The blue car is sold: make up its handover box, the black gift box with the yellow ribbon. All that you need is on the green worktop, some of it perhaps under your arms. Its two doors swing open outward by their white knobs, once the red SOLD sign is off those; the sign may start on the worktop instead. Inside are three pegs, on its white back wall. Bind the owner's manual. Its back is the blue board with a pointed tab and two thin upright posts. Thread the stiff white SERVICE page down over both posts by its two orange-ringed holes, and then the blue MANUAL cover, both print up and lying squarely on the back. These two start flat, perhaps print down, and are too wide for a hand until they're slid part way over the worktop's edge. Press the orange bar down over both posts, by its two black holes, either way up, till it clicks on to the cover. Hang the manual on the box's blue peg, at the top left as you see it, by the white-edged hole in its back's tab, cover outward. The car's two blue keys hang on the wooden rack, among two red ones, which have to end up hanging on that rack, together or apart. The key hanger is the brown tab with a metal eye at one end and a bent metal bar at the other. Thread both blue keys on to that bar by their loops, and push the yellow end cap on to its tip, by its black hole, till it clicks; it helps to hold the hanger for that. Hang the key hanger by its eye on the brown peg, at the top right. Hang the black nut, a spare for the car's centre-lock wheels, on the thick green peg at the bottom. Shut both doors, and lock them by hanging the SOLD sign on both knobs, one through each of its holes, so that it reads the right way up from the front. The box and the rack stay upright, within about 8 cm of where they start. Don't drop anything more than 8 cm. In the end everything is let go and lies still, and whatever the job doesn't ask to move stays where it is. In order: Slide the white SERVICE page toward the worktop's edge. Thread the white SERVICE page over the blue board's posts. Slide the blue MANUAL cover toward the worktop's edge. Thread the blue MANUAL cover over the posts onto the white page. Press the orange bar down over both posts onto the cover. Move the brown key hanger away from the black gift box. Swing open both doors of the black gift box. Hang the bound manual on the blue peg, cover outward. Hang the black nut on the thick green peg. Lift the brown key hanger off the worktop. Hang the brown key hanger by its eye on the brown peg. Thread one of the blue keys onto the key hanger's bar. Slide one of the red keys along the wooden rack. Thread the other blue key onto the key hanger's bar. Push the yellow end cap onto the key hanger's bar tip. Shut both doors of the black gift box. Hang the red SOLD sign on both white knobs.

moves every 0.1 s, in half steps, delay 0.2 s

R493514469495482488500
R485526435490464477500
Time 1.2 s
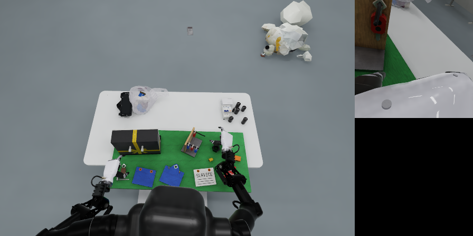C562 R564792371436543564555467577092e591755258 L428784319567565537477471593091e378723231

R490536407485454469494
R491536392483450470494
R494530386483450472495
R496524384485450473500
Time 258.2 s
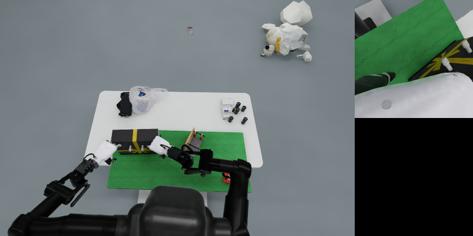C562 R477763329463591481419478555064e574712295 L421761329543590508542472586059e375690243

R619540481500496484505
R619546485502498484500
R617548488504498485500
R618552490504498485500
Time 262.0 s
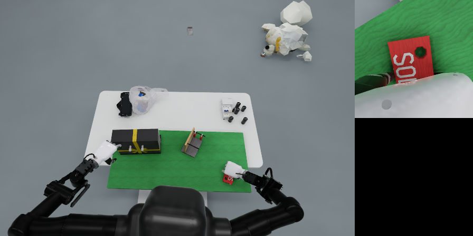C562 R585814312493598484413502549059e613712257 L421761329543590508542472586059e375690243

R502504498
R504504498
R504504498
R502504498
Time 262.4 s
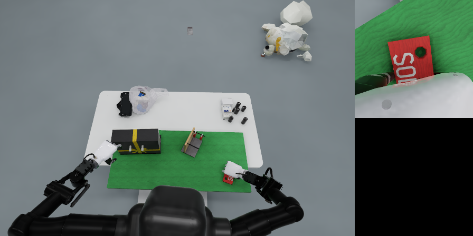C562 R585814312493598483413502549059e613711257 L421761329543590508542472586059e375690243

R502504498
R502504498
R502504498
R504504498
R502504498
R502504498
R502504498
R502504498
R502484498
R502464498
R502450502
R502448504
R460466500501490508490
R415482499501478514490
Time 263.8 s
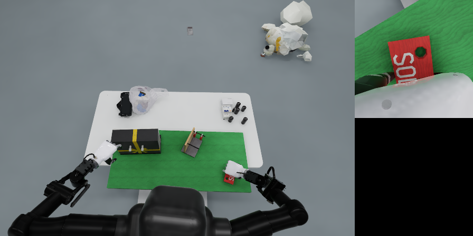C562 R585806311494598482413504549059e614708255 L421761329543590508542472586059e375690243

R381490492500470516490
R372488489498470516490
R370486488496474515490
R370484486495478511490
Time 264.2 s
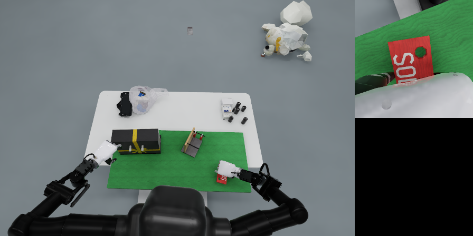C562 R565804310488597480406495533059e612709258 L421761329543590508542472586059e375690243

R368484488497486506490
R366484488496492502490
R364490490496498496490
R365494494497502492490
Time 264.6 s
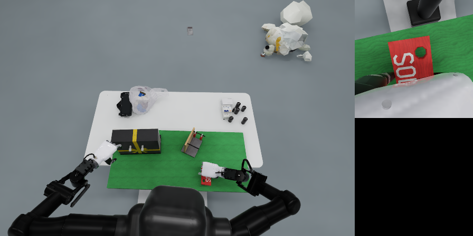C562 R540801307486596475403492525059e608713267 L421761329543590508542472586059e375690243

R363502498503502490490
R363510500507500487490
R373516501509496489490
R386520506511492493490
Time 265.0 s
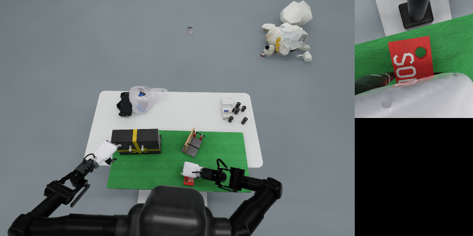C562 R514803308494597477404501529059e596721281 L421761329543590508542472586059e375690243

R434540505508494495490
R472556501
R498550498
R498530498
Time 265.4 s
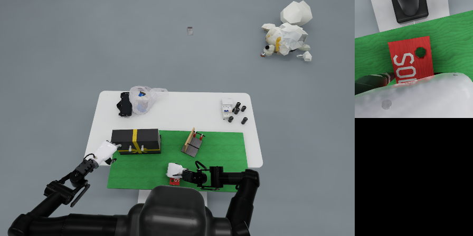C562 R499810309498598482403503525059e582729289 L421761329543590508542472586059e375690243

R498512498500500500520
R500504498500500500520
R500502500500500500515
hold
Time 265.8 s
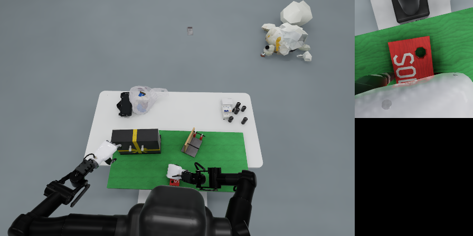C562 R499813309498598482403503525065e580731289 L421761329543590508542472586059e375690243

hold
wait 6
R500482500 L505508493491490489505
R500464502 L513516487481478476505
R501450506 L518524482474470467505
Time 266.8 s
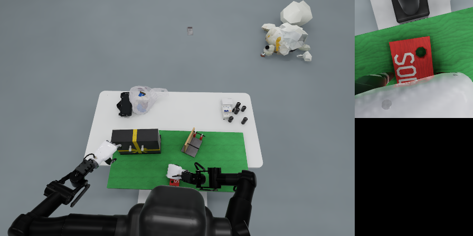C562 R499813308498598481403503525067e581731289 L421762329545589507539473588060e375691243

R501450506 L520526480472466461500
R543464510501490492500 L520526482470464459505
R586476513500480482500 L520524482470464459505
R612474516500482478500 L520524484470464461505
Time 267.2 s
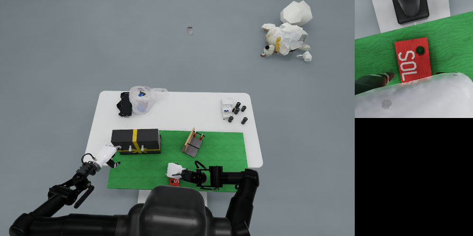C562 R501805308501598481402505521067e584724289 L424767325567574505509485599063e374693244

R610466513498484480500 L518524484470464461500
R609462507496486480500 L520522484470464459500
R609458505496490482500e541424466 L518522484468462461500
R604452495495492486500e542426457 L519522486468464463505
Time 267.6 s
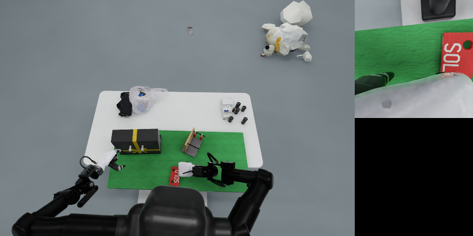C562 R524800309518596479402520508067e593711284 L428771322584554511481510598065e374697244

R603446489493494487500 L521520486470466463505
R591446484493494491500 L521520486472468465505
R578450480493496493500 L521520486473472469500
R543470487 L521518488475472468500
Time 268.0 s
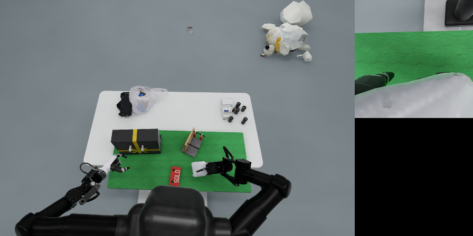C562 R544790306528593475404529500067e601699276 L432776319591534524464539585068e374701244

R512488499e495472494 L521516488475472468500
Re490478505 L511510491484484482500
R498496502 L504504498495496494500
R496498502
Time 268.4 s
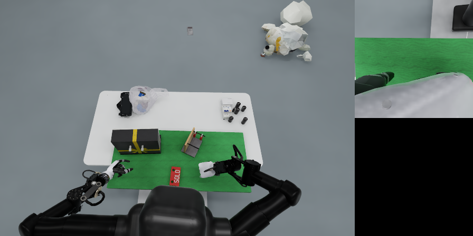C562 R550787305530591473405531499067e604694271 L435779316591521535460559570069e374705243

R498498500
hold
L500498502e500500500
L502498504500496496500e500504500
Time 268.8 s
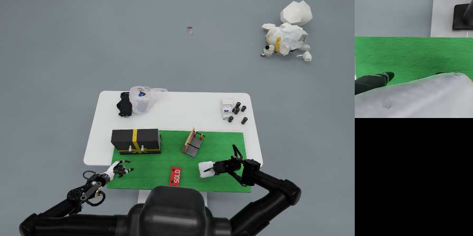C562 R549786305530591473405531499067e603694272 L435779316591521535460559570069e374705243

L508500503497494490500e500508500
L515498504494492485500e500514500
L519498506494488481500e502518500
L521498506494486477500e502522500
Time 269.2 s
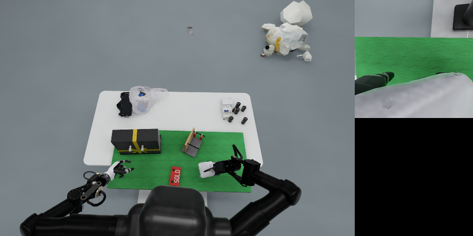C562 R549786305530591473405531499067e603693272 L437779317591516538461564567069e374707243

L523498508491484473500e502526500
L525496511489480469500e504528500
L528494513488478465500e504532500
L526494515486476463500e506536499
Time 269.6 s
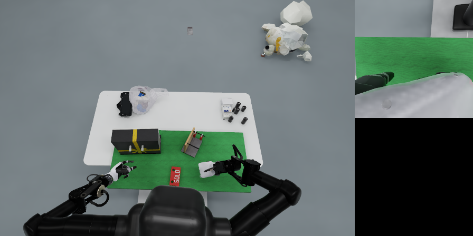C562 R549786305530592473405531499067e603693272 L441778318587501549467575557069e374712243

L526496515486474459500e508538499
L526496517483472458500e510540499
L524498518481470456500e512542499
L520500520481470456500e514544497
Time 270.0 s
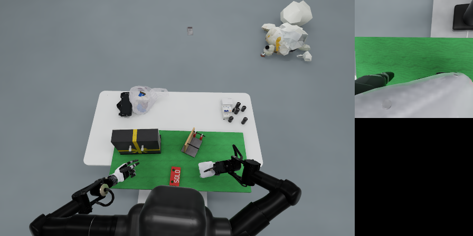C562 R549786305530592473405531499067e603693272 L446777322574484565481588543069e376719243

L518504520477468454500e516546496
L516508520475466452500e518546496
L516514518475466452500e520546496
L514518517473464453500e522546496
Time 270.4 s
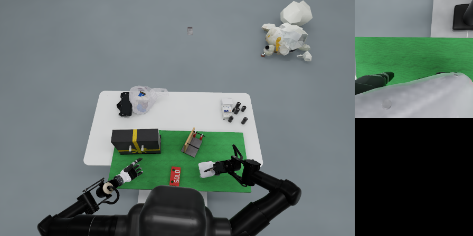C562 R549786305530592473405531499067e603693272 L450778326549476584504597525069e379727243

L513522513469464453500e524546495
L515528508467464453500e527546493
L517534506465466453500e529546493
L520538500465466453500e532544495
